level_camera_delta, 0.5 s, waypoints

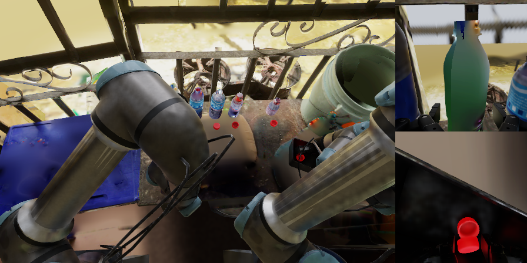R 476 842 347, -14 97 20, -99 -12 -9, 40. L -54 761 520, 0 37 93, 100 2 -1, 75. Camera 867, 5 89 46, 100 -5 0

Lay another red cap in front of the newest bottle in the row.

R500499501500500500460 L499494488500500500499
